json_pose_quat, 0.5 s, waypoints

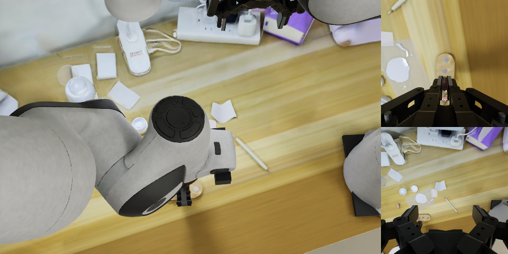R 268 -187 313, 0 2 -100, -36 -93 -2, 85. L 133 -4 73, 0 0 -100, -95 32 0, 7. Camera -92 78 999, 32 -14 -94, -40 -92 0
{"right": {"position": [0.268, -0.187, 0.313], "rotation": [0.011, -0.983, 0.181, 0.002], "gripper": 0.085}, "left": {"position": [0.133, -0.004, 0.073], "rotation": [0.002, -0.584, 0.812, -0.001], "gripper": 0.007}}

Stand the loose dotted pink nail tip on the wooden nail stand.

{"left": {"position": [0.133, -0.012, 0.035], "rotation": [-0.004, -0.584, 0.812, -0.009], "gripper": 0.000}}
